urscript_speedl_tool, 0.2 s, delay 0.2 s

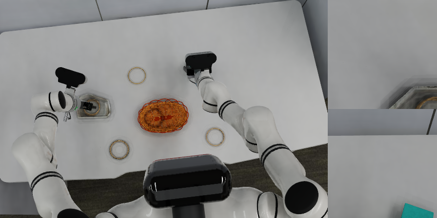R 119 1332 534, -7 77 63, 99 0 12, 61. L -288 1344 391, 8 96 26, 96 0 -28, 2. Camera 1366, 0 96 27, 100 0 0

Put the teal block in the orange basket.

speedl(in_tool([0.000, 0.000, 0.000, 0.00, 0.00, 0.00]), a=5) # right
rq_move(60) # right
speedl(in_tool([-0.002, 0.000, 0.000, 0.00, 0.00, 0.00]), a=5) # left
rq_move(185) # left
